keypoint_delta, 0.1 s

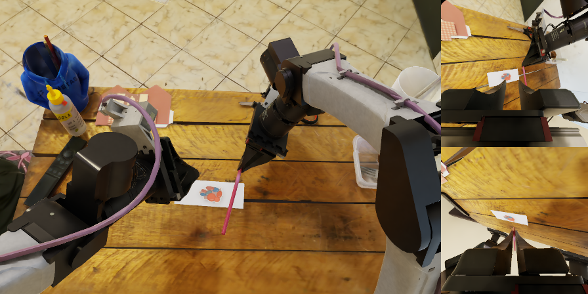R 54 631 299, -43 90 -8, 87 39 -30, 6. L -53 568 252, 51 50 70, 83 -52 -23, 30. Camera 698, 1 88 47, 100 -1 0

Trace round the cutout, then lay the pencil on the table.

R493487496486490510473489511 L505506497490495512498494505
